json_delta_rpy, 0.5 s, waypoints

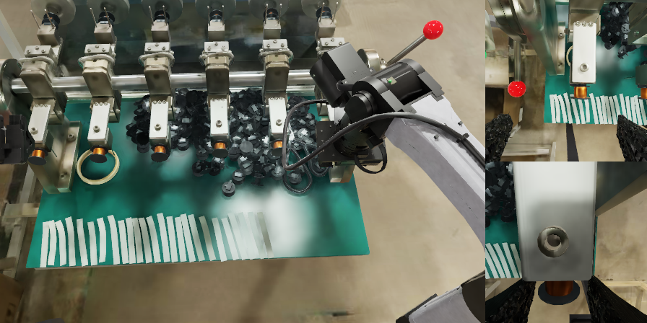R 284 -184 210, 23 -3 -97, -1 -100 2, 48. L 276 351 296, 45 -2 -89, 1 -100 2, 94. Camera -76 4 841, 49 -3 -87, -5 -100 1

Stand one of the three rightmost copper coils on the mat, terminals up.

{"right": {"position": {"x": 6.7, "y": 0.1, "z": 10.2}, "rotation": {"roll": 1.0, "pitch": -1.8, "yaw": 1.1}, "grip": 0.18}}
